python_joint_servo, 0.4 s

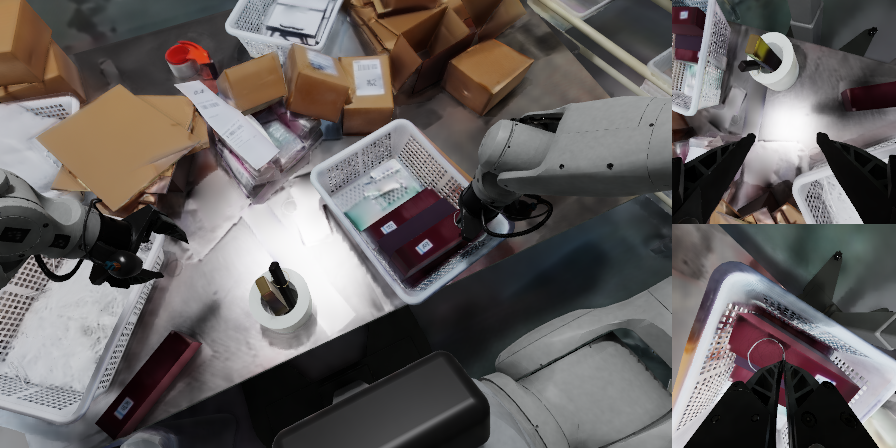R joints -102 44 70 -126 -92 -37 -18, 257 -351 150, -1 0 -100, -66 75 1, 2. L joints 135 46 -114 -94 -21 -45 -44, 408 204 219, -6 -35 -93, -42 86 -30, 81. Camera 117 6 808, 36 -16 -92, -41 -91 0
right.servo_j([-1.785, 0.767, 1.214, -2.195, -1.606, -0.651, -0.310])
right.gripper.move(0.002)
left.servo_j([2.354, 0.797, -1.996, -1.643, -0.366, -0.779, -0.771])
left.gripper.move(0.081)

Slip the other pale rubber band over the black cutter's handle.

right.servo_j([-1.930, 0.864, 1.417, -2.091, -1.705, -0.550, -0.436])
right.gripper.move(0.000)
left.gripper.move(0.082)
